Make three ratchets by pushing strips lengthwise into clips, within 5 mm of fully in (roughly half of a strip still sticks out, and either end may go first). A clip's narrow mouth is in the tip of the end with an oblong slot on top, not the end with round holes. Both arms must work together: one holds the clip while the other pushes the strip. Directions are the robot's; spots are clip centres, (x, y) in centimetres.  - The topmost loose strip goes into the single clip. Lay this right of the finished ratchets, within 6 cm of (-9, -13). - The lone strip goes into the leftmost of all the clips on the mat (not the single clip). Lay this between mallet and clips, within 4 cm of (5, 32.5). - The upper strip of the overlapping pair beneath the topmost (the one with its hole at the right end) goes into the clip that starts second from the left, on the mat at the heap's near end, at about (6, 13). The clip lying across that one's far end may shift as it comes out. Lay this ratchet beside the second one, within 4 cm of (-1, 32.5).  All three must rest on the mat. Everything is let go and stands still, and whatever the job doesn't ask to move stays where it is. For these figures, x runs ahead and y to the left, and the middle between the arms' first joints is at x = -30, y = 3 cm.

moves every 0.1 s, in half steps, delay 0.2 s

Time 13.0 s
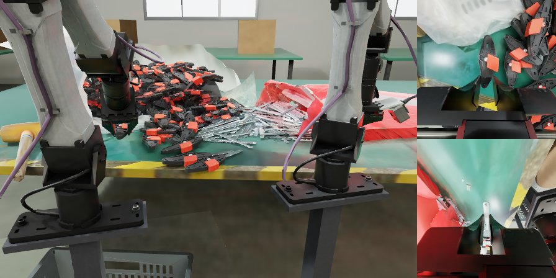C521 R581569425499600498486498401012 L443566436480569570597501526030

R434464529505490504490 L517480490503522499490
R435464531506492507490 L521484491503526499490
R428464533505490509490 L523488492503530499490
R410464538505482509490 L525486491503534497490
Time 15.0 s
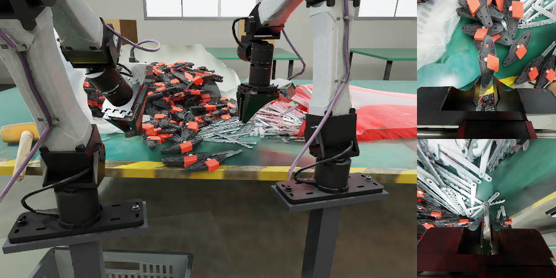C521 R526563448496600498543500410012 L455563427524572565593502464030

R438496483487496505490 L546472493508556497490
R459494478487502505490 L547474492508560497490
R471486486491506507490 L548480490504560495490
R480482491492506508490 L546486483502560494490
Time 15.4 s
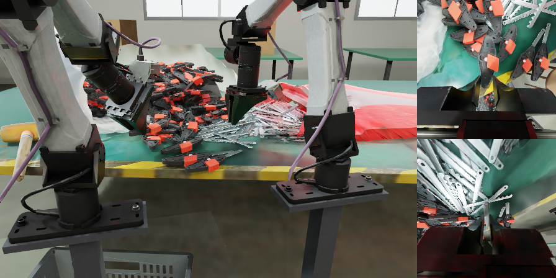C521 R518565448497600495549498413012 L459561425538571559582503443030

R482480492492504508490 L545486482502556494490
R482480492492504508490 L537486485502544494490
R482480492492504508490 L534488486502540494490
R485484494493502506490 L534490486500536494490
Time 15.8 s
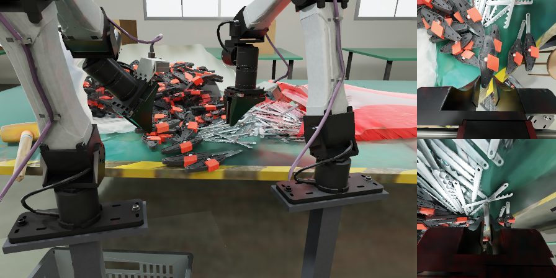C521 R517565448497600494548497412012 L464560424550571549567503426030

R490490492494502504490 L533492488499534493490
R495496491 L529498488497526492490
R498500495 L524504489495520491490
L522506490493514491490
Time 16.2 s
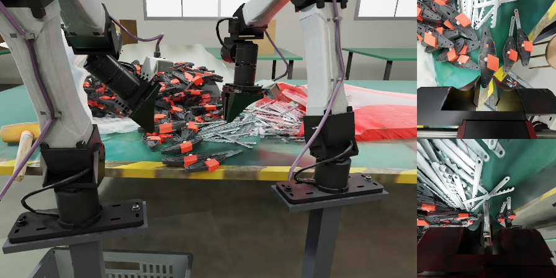C521 R515563447494600492547496412012 L466559423557572540555504416030

L521500491495510491490
L519494495498508490490
L519490497499506491490
L518490499499506491490
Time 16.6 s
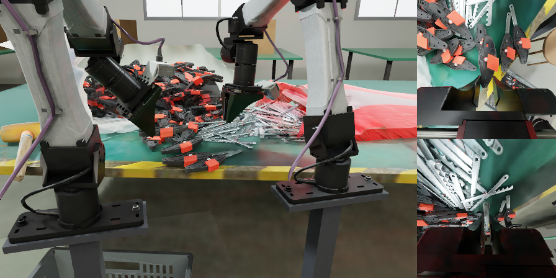C521 R515563447493599491546495412012 L467561422559573535550501413030

L518490499499506491490
L516492498500506494490
L512496496500504496490
L508500497
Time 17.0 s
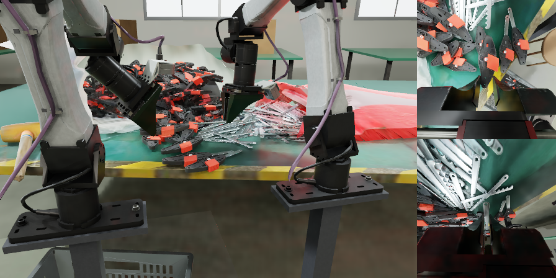C521 R515563446493599491546495412012 L467560422561571535549501413030

L505500498
hold
hold
hold
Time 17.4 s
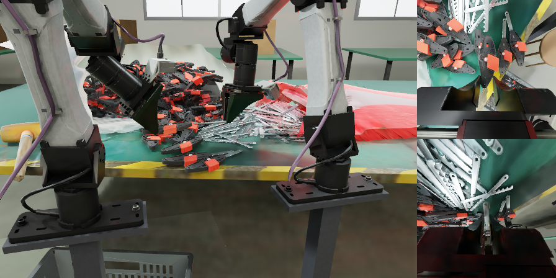C521 R515563446493599491546495412012 L469560422563570534548500412030

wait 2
R510494506504500502490 L497494501502494501490
R520488510506500502490 L497488501504490500490
R518488510506500502490 L498494499502488501490
R515488506 L496502498499488502490
R513488505 L494508498499490502490
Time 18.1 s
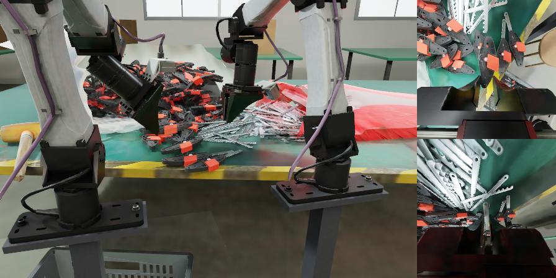C521 R515563447493599491547495412012 L469559422563570534548500412030

R506492500 L491510501498490504490
R501494498501500503490 L491510501500492504490
R497498497 L490508502500492504490
R497498497 L488508502502494505490
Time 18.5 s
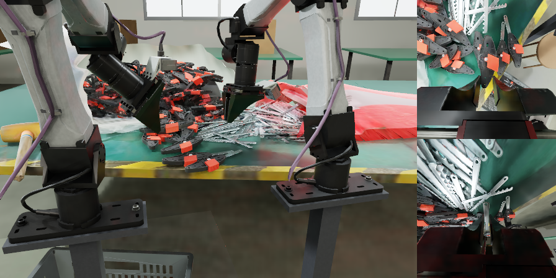C521 R516563447493599491547495412012 L470558421563570534549498413030

L488508502502494505490
L490508502502494505490
L492504503503496503490
L495498507
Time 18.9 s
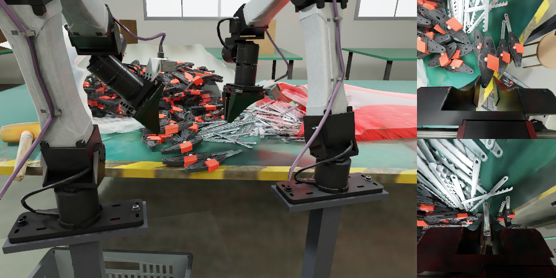C521 R516563447493599491547495412012 L470559421562570534550497414030

L498494506
L498496504
hold
R499496502
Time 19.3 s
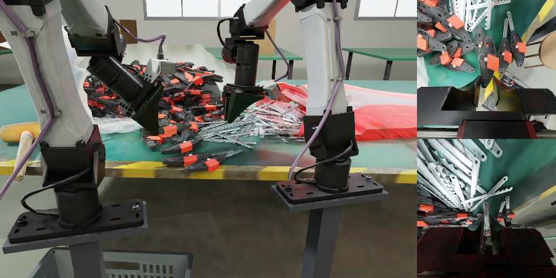C521 R516563446493599490547495412012 L469560421561571536552499415030

R497494503
R497494503
R498494504
R499494502
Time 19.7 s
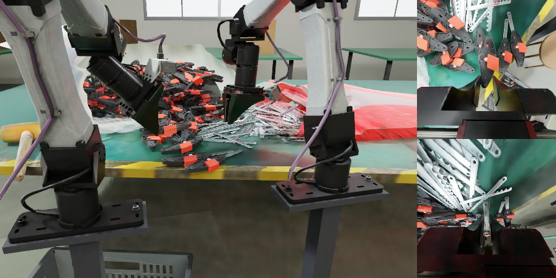C521 R516564446493599490547494412012 L469560421560571536552499415030

hold
hold
hold
hold
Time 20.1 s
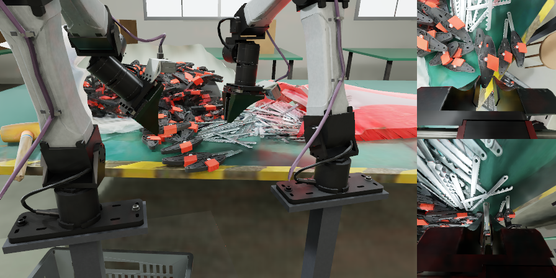C521 R516563446492599491546496412012 L469560421560571536552499415030

R499502497499498497490
R495504496
R493504495
R490504494
R488504493
R488504493
R488502493
R488504493
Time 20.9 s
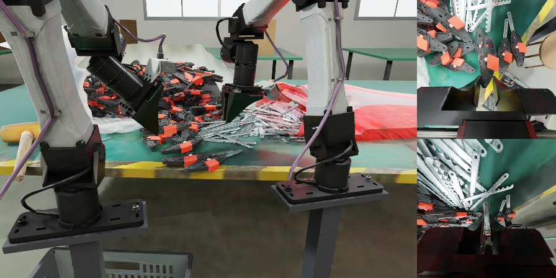C521 R514563446492599491547496412012 L469560421560571536552499415030

R492504494
R493504495
R497504497 L501502498
R497502497 L501504498498500499490
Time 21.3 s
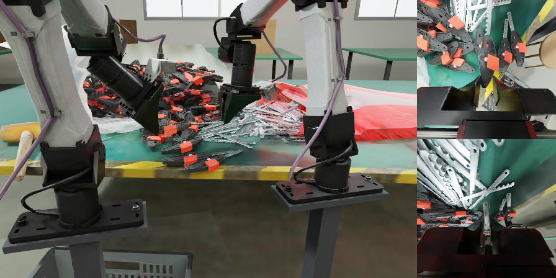C521 R513563445492599491547496412012 L469560421560571536552499415030

R497502497 L501508498
R497502497 L501510498496500500490
R497502497499496497490 L502512496
R498502499 L502516496494500500490
R497506497 L500516496494500500490
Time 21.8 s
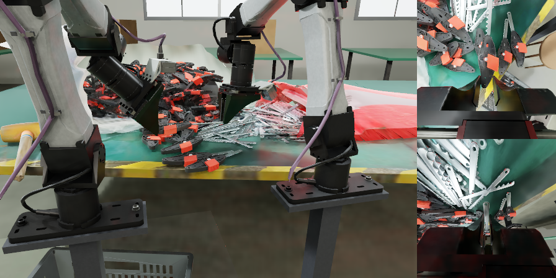C521 R513563445493599491547495412012 L469560421560571536552499415030

R493508495497498497490 L500516496494500500490
R493508495 L500514496494500500490
R495508496 L502514496494500500490
R498508499 L502512496
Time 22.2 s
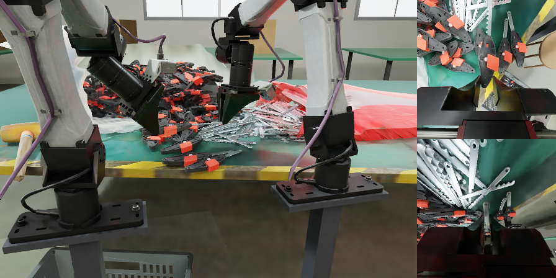C521 R512563444493599491548495412012 L469560421561571536552499415030

R498508499 L501512498
R497506497 L499510497
R496506498 L500508496
R494506498 L498506495
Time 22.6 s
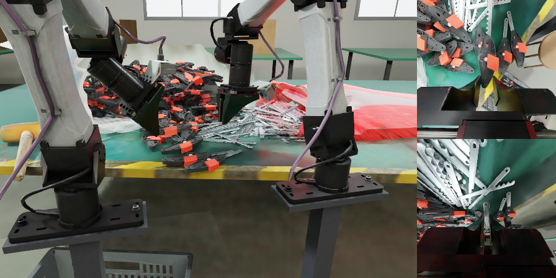C521 R512563444494599492548495412012 L469561421561571535552498414030

R495506496 L498504495
R496504498 L497504497
R496502498
hold
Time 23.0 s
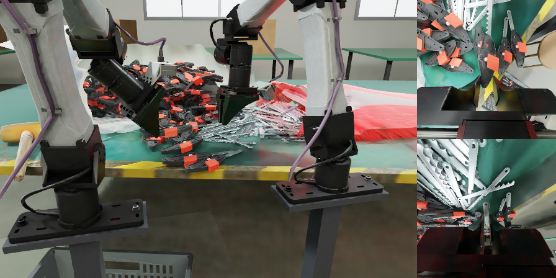C521 R512564444495599491548495412012 L469561421561571534552497414030

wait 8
R493500495499500502490
R487502490
R478498486
R468494482500500500490
R460492477500502500490
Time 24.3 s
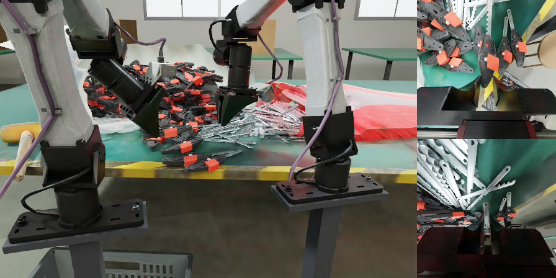C521 R511564444495599490548494412012 L469562421561572534552496415030

R451490473500502500490 L503494503
R446490469497504501490 L507492505
R443490465497504501490 L508490508504502495490
R459494470495504502490 L510490508506502496490
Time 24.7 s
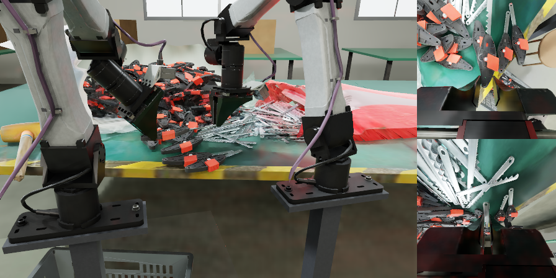C521 R507564442498600493549495413012 L468563420559574533553496415029

R466498473496506500490 L510490508506502496490
R476502479494508498490 L505492509506502496490
R478502480497506497490 L503492508
R485504485497506497490 L502494505
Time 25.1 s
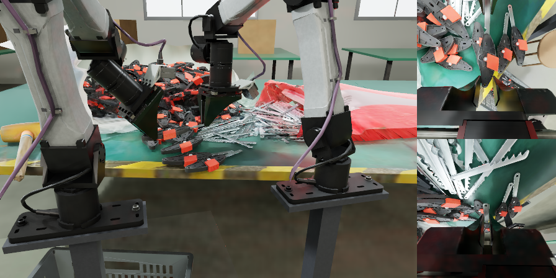C521 R500562438497600494550496414012 L468563420560573533553495415029

R490504487497506497490 L501496503
R493504491498506495490 L498496504
R490504487498506495490
R488506486498504495490
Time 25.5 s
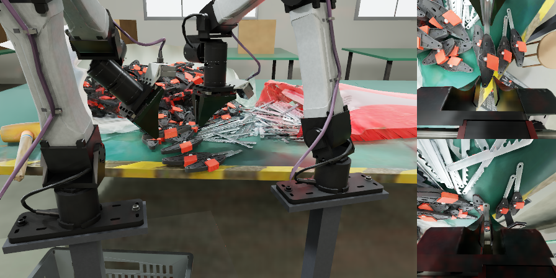C521 R496562437498600493550495413012 L469562421561572533552496415029

R490506487499504493490
R493506491500504496490
R493506491
R493506491
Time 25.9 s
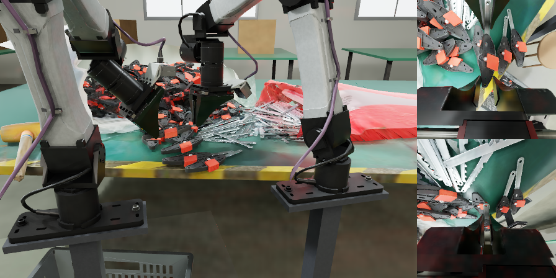C521 R495561436499600493549494413012 L469562421561572534552496415029

R493506491
R493506491
R495506491
R496506494
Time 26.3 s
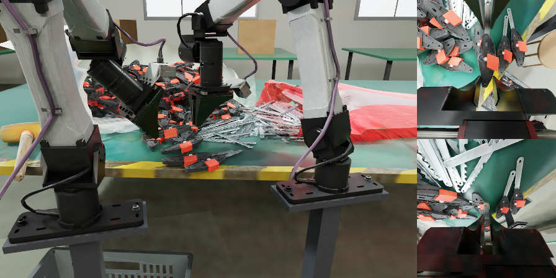C521 R495562435500600494548495413012 L469562421561572534552496415029

R498506495 L504498502
R498504495 L504498502
R498504495 L504498502
R498504495 L504498502
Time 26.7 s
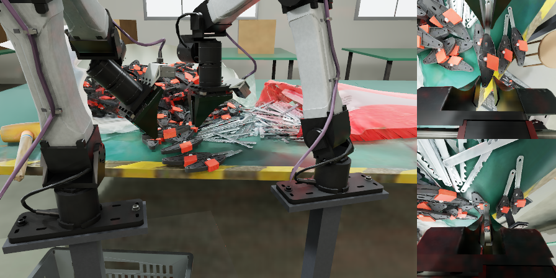C521 R494562435501600494548495412012 L468562421560572534552496415029

R498504495 L504498502
R497504497 L503496503
R499502497 L503496503
L504496506
L504496506
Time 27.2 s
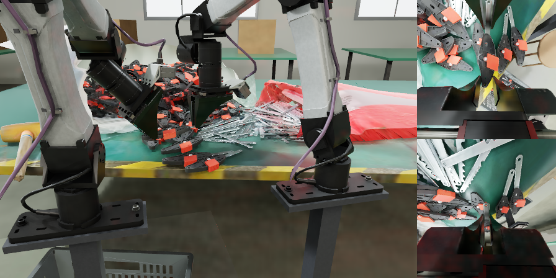C521 R494562435501600494547494412012 L468562420560573533552496415029

L504496506
L503494508
L503494508
R497500501499500502519 L504494506
R497500501499500502519 L504494506
R499500502500498500516 L504496506
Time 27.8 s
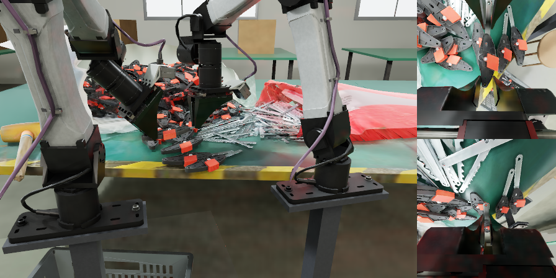C521 R494562434501600494547494412012 L468563420560573533552495415029

R511500511504498495500 L493506495
R516502513505500493500 L490512492493498506490
R516502513505500493500 L490512492493498506490
R514502513505500493500 L490512492493498506490
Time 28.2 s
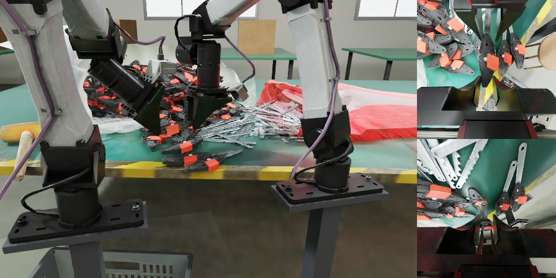C521 R492562433497600491547493412030 L470560422563569536551498414029

R519486512503498493500 L471508481493498506490
R524470515503498493500 L451506473493498506490
R525464517504492495500 L427504473493496506490
R530464517504486495500 L413500479496498505490
R530472511502484494500 L428496485497502503490
R535478504499476491500 L425502492496500505490
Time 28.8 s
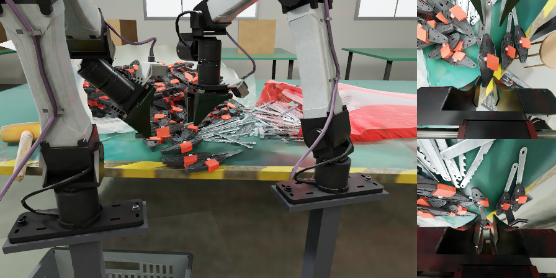C521 R492560435497600493549495413030 L463561420560571537554497416029

R539484501498470488500 L416510499493498506490
R541490500498466488500 L403512503492496508490
R538494497496472488500 L425512499493498506490
R529494503499470491500 L437514489491502505490
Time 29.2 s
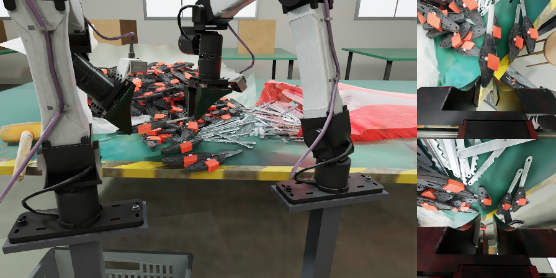C521 R493557438496600495558499418030 L450559422559571540556500417029

R524492510502468494500 L437516484488502502490
R522492514502466494500 L420516490488498502490
R522492514502472494500 L438516487489498500490
R521492513502470494500 L444516483487500499490
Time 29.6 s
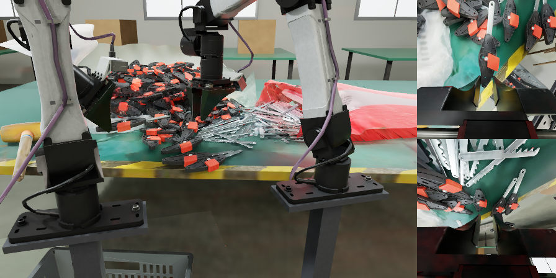C521 R496558438498600494567497426030 L440559426555572543559503419029

R523492512504468495500 L442516482486500498490
R522494514504466495500 L425516488486498498490
R521494513504472495500 L442516482486498498490
R520494515504470495500 L446518479486500496490
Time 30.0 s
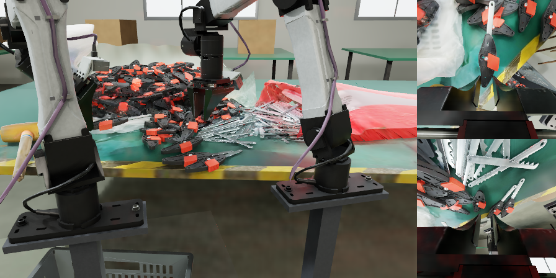C521 R497558439499600494578498438030 L425559429552573546562506421029

R521492517504468495500 L444518479484500496490
R522492520504464495500 L429520483484496496490
R523494523506456496500 L432528482484496496490
R525494523506450496500 L447534478484498496490
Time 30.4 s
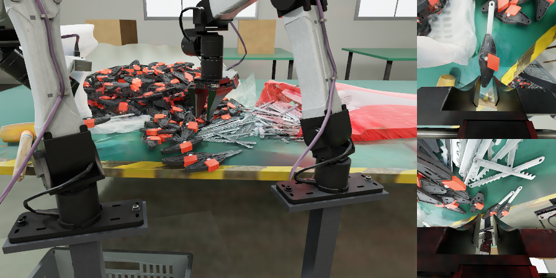C521 R498558441499600495587499450030 L413559432548573548564508423029

R527494524506444496500 L474554474483500493490
R525494528506442496500 L493570469484502491490
R528494527506440496500 L504560469484502491490
R528496527506440496500 L505548472486502492490
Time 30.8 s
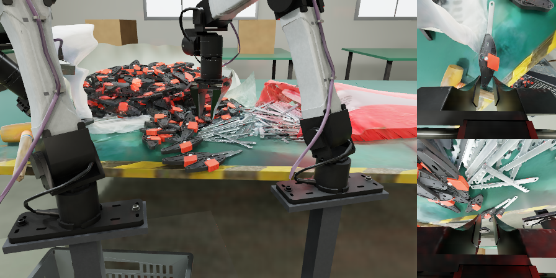C521 R499559443499600497595500468030 L403561433546574549566509425029

R528496527507440499500 L507536473488500493490
R527494529507440499500 L508532471488500493490
R524494532509440499495 L508532471488500493490
R522494535509440499495 L508532471488500493490
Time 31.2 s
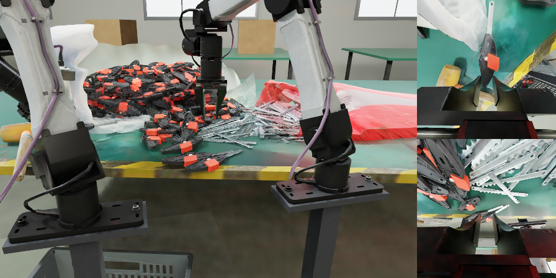C521 R502559445499600498600501499030 L403565433547575547565507424029

R519496536509438499500 L509528473488500493490
R519496538511438500500 L509520480492500494490
R518498540511438500500 L508508486494500498490
R517498542513440501500 L506502492
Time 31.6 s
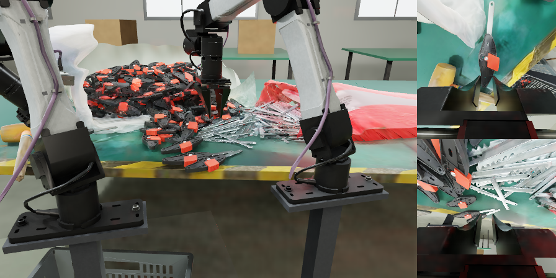C521 R504559447499600498597501524026 L403568431548575546565504424029

R516504544512440503500 L504498495
R516510546514442504500 L503496497
R513520542512450503500 L503496497
R509530536510460502500 L503496497
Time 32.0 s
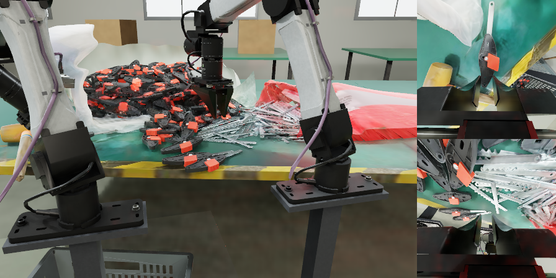C521 R507560450498600499585502553026 L403569430548576544565503424029

R509530525508472501500 L503496497
R507530520506484500500 L503496499
R503526519506492500500 L502496501
R501524518506496500500 L500496500
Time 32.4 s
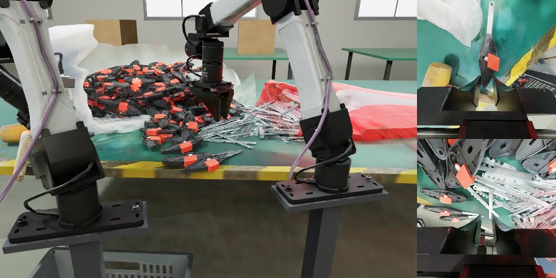C521 R508563453497600501573502568026 L404569430549576544565502424029

R502526516 L500496500
R503526514
R503526514
R503520514
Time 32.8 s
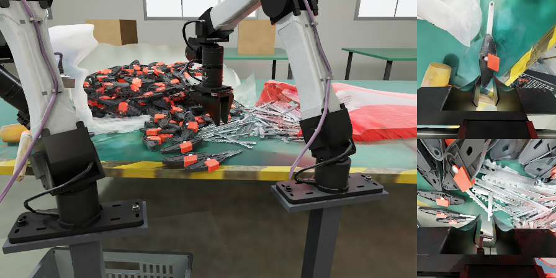C521 R508566453496600501572502570026 L404569430549576543565501424029

R503514514
R503508514
R504508512
R504506510
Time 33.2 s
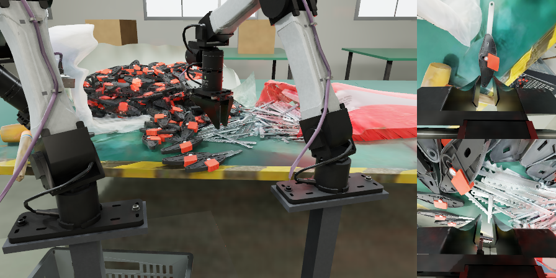C521 R508568454496600502571502570026 L404569430549576543565501424029

R505504509
R504502506
hold
hold
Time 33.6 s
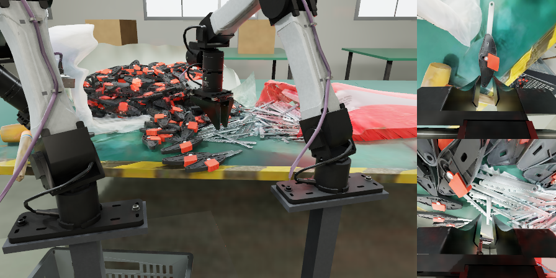C521 R508569455496600503571501570026 L404569430549576543565501424029

hold
hold
L500506500
L500516500501498498490
L500522500501496498490
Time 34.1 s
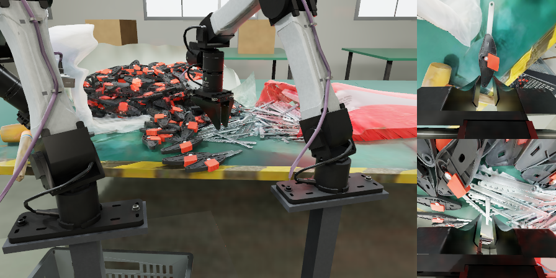C521 R508569455497600504571500570026 L404569430549576543565502424029

L496518505
L492520510504496502490
L487520514506494502490
L488526512506494500490
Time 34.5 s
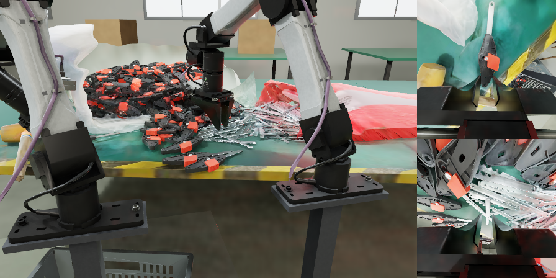C521 R508569455497600504571500570026 L406571428550576542565499424029

L488528512506492500490
L487522514506494500490
L487516514506496500490
L489512517506496500490
